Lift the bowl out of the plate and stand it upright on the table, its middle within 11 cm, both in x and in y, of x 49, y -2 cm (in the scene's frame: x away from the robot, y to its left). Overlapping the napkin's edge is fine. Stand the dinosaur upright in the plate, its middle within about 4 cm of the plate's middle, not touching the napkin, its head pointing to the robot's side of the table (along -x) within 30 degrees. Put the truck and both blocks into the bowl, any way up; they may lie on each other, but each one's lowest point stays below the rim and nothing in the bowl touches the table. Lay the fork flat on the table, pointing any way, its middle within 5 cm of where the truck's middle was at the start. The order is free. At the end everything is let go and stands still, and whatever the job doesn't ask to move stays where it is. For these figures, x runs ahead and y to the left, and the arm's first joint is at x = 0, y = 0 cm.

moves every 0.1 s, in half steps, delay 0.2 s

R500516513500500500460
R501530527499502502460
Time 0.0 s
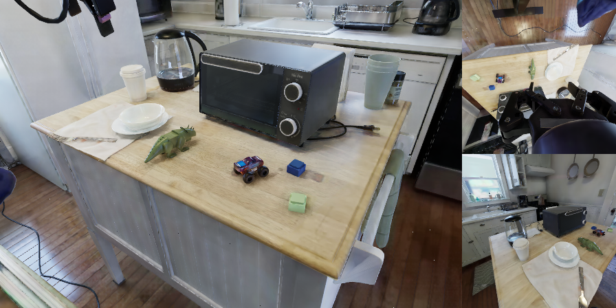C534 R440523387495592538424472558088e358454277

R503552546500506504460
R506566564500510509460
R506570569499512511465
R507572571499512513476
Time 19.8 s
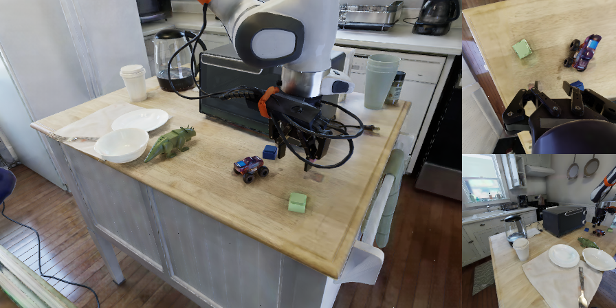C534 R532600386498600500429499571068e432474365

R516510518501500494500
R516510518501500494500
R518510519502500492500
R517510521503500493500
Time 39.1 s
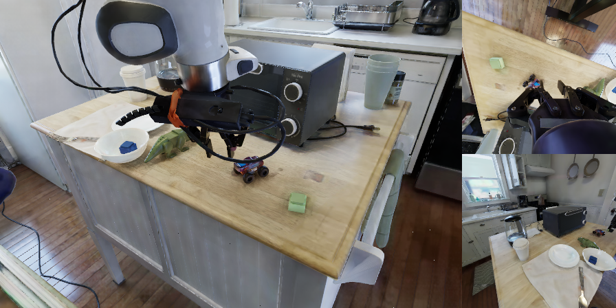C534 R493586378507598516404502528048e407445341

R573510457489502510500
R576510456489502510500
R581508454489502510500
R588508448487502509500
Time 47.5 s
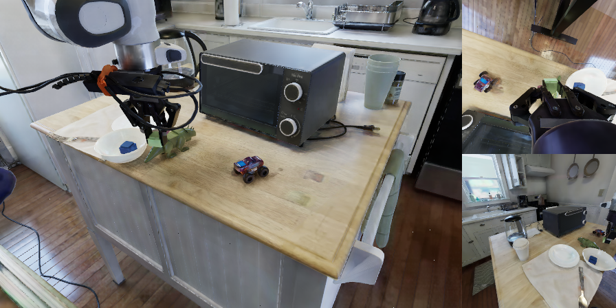C534 R452587396500600500404500527032e396440335

R406496523
R400504526
R397510527501500498490
R414512520
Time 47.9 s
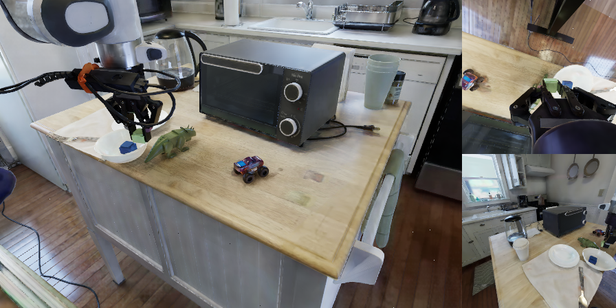C534 R441587401499600500404500527032e394440334

R428526513
R444534507
R453542502
R465546499
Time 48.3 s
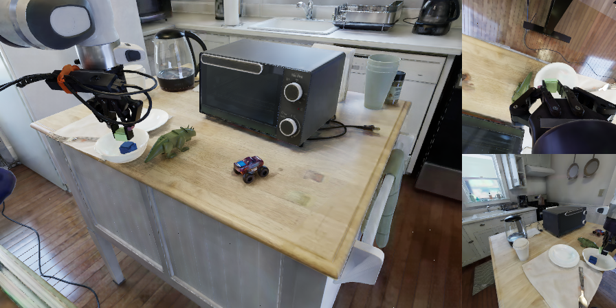C534 R430589406500600501403500526032e392440336

R475546497
R483542494
R485536493
R487528494
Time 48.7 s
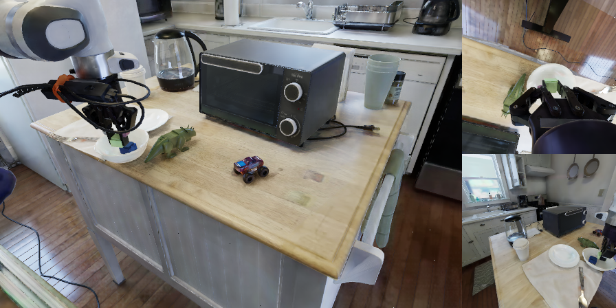C534 R426594407500600501404500527032e391441341

R489526495
R491524496
R491524496
R491522496
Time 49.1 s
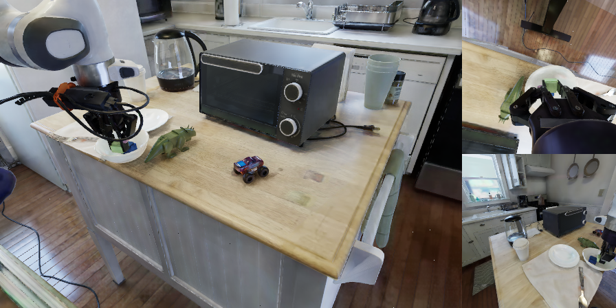C534 R425598407501600501404500528032e392442345

R493516497
R495512496
R495508496
R495506497
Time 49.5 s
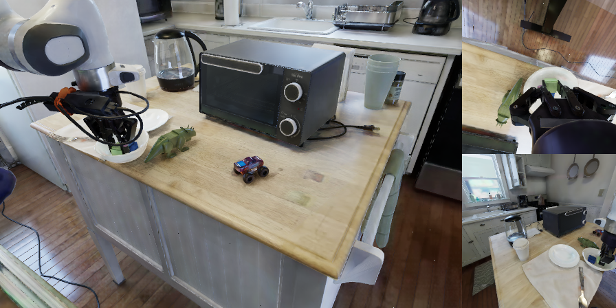C534 R425600407500600500404500528032e392443348

R495504497
R495504497
R495504496499498502514
R494504495497498501510
R494504495497498501510
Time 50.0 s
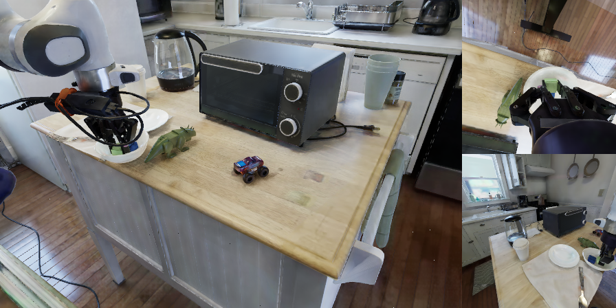C534 R425600407501600501404500528032e392443348

R494504495
R494506495
R494506495
R494506495
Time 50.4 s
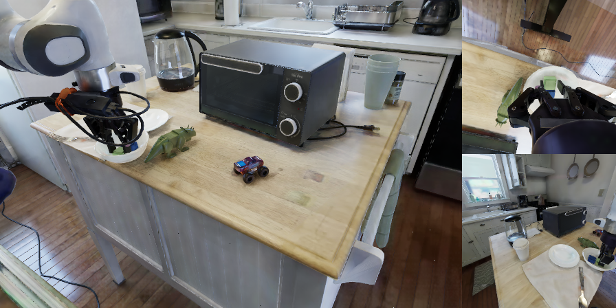C534 R425600407500600501404500528042e392443348

R494504495
R494504493
R494504495
R494502495
R494502495
R494502495
R494502495
R494502495
R494502495
R495502496
R496502494
R498500495
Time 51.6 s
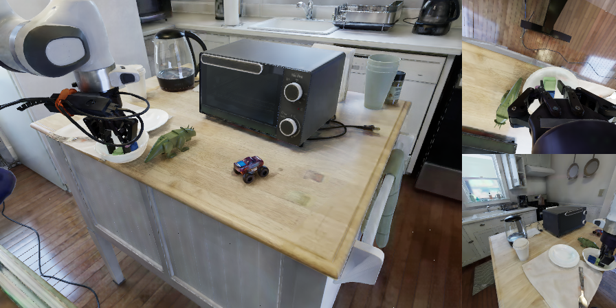C534 R425601407500600500404500527042e392443349

R498500495
R500498496
R500498496
R500498496
R500498496
R500498496
R500498496
R500498496
R499498497
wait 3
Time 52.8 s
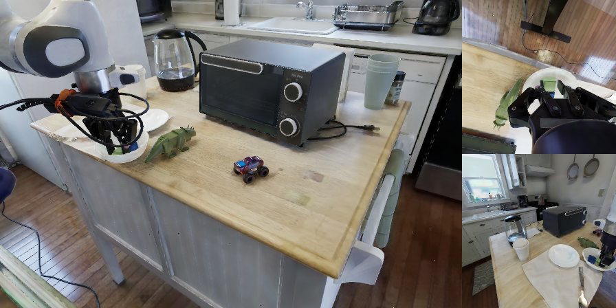C534 R424601407500600499404500527042e392443349

R503476499
R505456498
R532426493502506501500
R556404488503514499500
R576410482504522500500
R587426479504528500500
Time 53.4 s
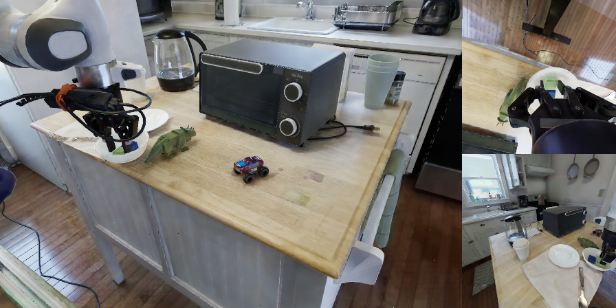C534 R427597406500600498404500527042e392442345

R591444474503530499500
R568466481501524498500
R569478484499524497500
R574486483499526497500
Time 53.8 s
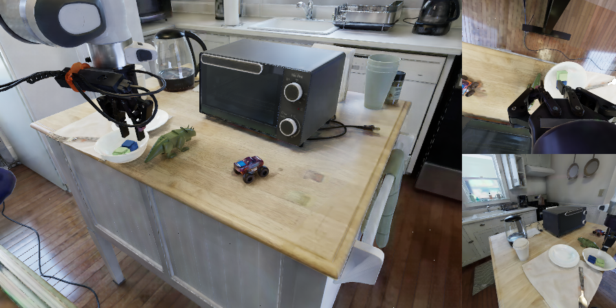C534 R439587403499600500407499537042e393440334

R588488481498530499500
R575492486498524499500
R579498486498526499500
R583504488498528499500
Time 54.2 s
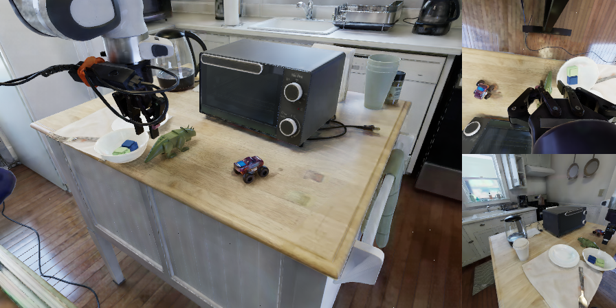C534 R449584400500600501412499547042e394440333

R593506486498532499500
R576508489496526500500
R580508489496526500524
R585508489497526501524
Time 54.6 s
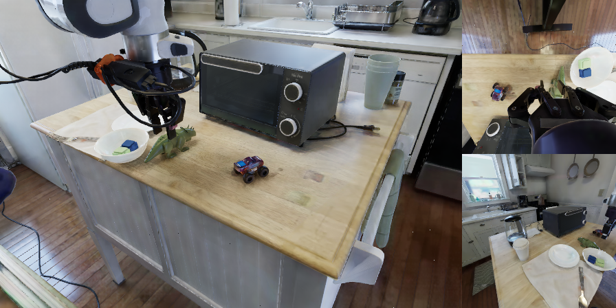C534 R460583397500600501418499558042e397440335

R597508485498530499521
R579508490498524499512
R583510488498522499500
R585510489499524502500
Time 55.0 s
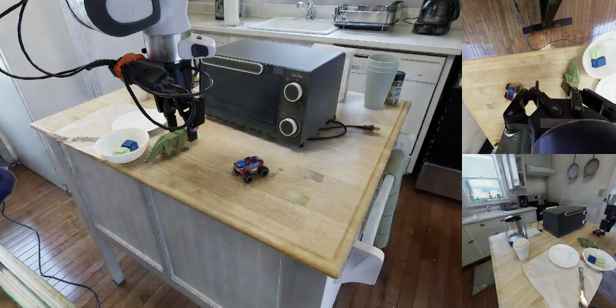C534 R471583394500600500426500567065e399442340

R590510487499526502500
R601512483499528502500
R605516483497528501500
R590516487497524501500
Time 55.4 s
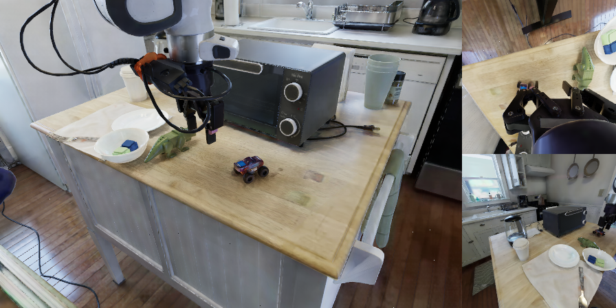C534 R482583391500600501435500576066e403444344

R592522487497522501500
R594526488498522499500
R574524492500518500500
R570532491499512502500
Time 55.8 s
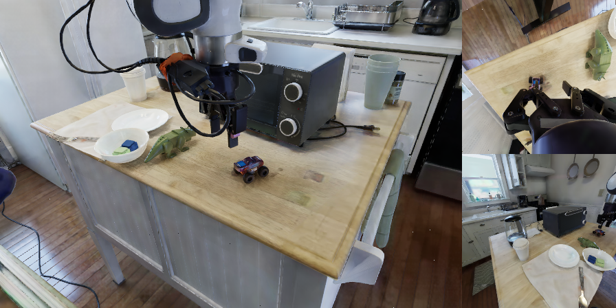C534 R495584388500600500445500583066e408448349

R565538493499508502500
R552534498
R539544502
R523550506
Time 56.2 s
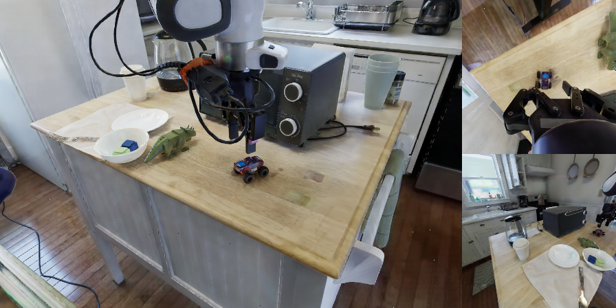C534 R504586386500600499450501586066e413452354

R515550509
R514548509
R516542508
R519538507
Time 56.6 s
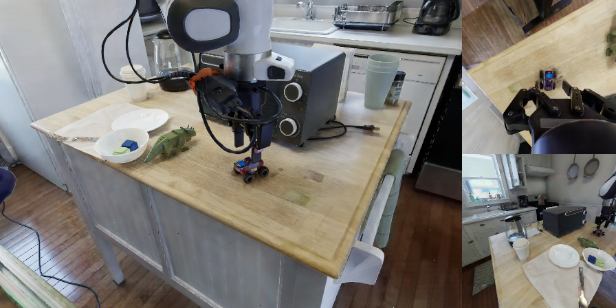C534 R506591385499600498450501587066e416455357

R519534507
R519532507504502495500
R519532507504502495500
R519530507504502495500
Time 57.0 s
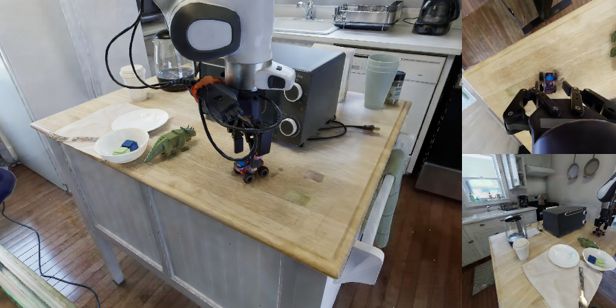C534 R505595385498600498450501587066e417457359

R519526507504502495500
R519520507503502495500
R519516507503502495500
R519514507504502495500
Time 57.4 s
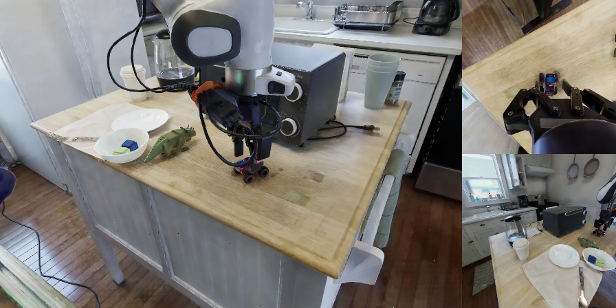C534 R505597385498600498450500587066e418458360

R519514507504502495500
R517514506504502495500
R517514506504502495500
R516514508503502495500
R516514508503502495500
R516514508503502495500
R517514506503502495500
R517514506503502495500
R514514504
R512512503
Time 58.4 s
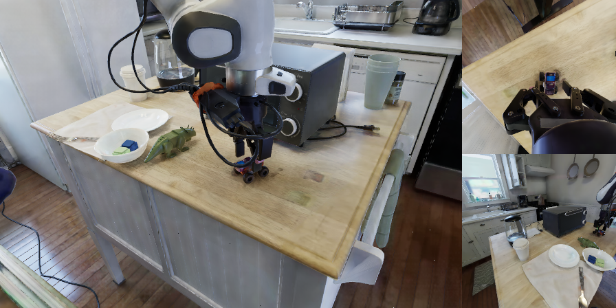C534 R506598386499600498450501586066e419459360

R512510503
R510508502
R505504503
R504502502
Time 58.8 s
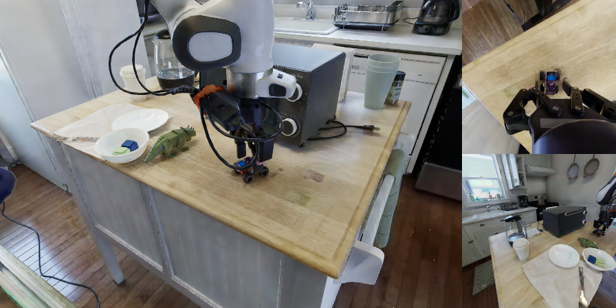C534 R507599386500600499450501587066e419459361

hold
hold
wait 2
R497498501502500501460
R497498501502500501460
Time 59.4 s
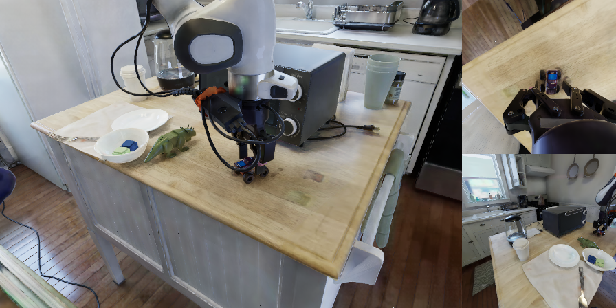C534 R508599386500600499451501587066e420460361

R498498499500500500460
R498498499500500500460
R498498499500500500460
R498498499500500500468
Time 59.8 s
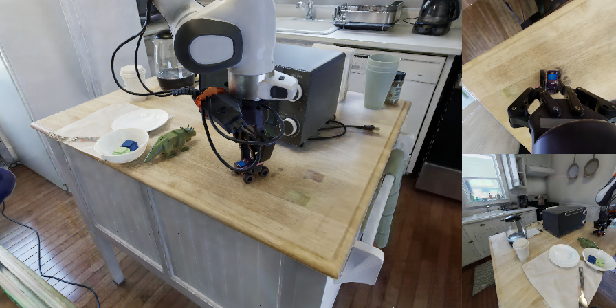C534 R508600386500600500451500587037e420460361

R498498499500500500472
R498498499500500500472
R498498499500500500472
hold
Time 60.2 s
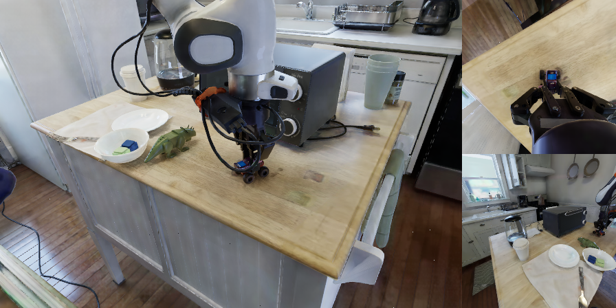C534 R508600386500600500451500587027e420460361

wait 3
R497482501
R496468500
R483438503500502500490
R468410507499504502490
R429398516498516504490
R389396521497528505490
R368418523497532505490
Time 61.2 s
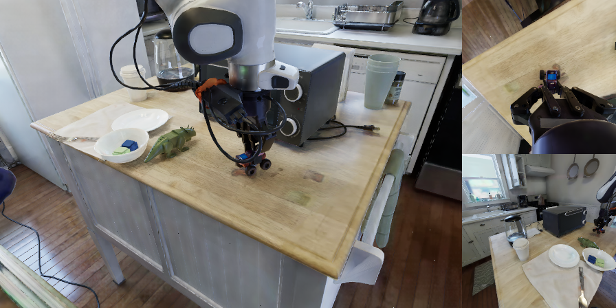C534 R509593388502600501451500587027e417457359

R361442519497532505490
R366460513499532506490
R403474499497524505490
R410482498498524504490
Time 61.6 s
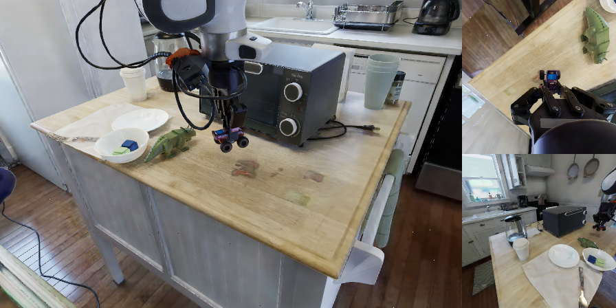C534 R495583394502600501464500593027e407449352

R411486503497526501490
R401488509497528501490
R421490508500522500490
R418490511500522500490
